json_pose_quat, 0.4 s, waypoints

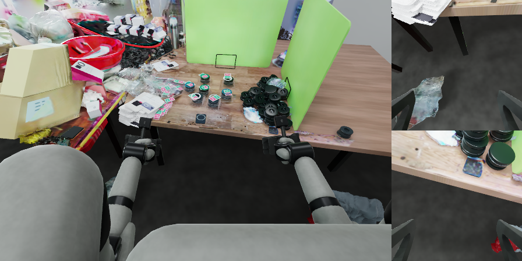R 596 -275 95, 75 -11 -65, 1 -98 18, 90. L 592 278 87, 73 14 -67, 0 -98 -21, 89. Base. Camera 63 59 707, 70 1 -72, 0 -100 0
{"right": {"position": [0.596, -0.275, 0.095], "rotation": [0.080, 0.907, 0.041, 0.412], "gripper": 0.090}, "left": {"position": [0.592, 0.278, 0.087], "rotation": [0.097, -0.912, 0.044, -0.397], "gripper": 0.089}, "base": [0.000, 0.000, 0.000]}

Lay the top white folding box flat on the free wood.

{"right": {"gripper": 0.089}, "base": [0.018, 0.007, -0.041]}
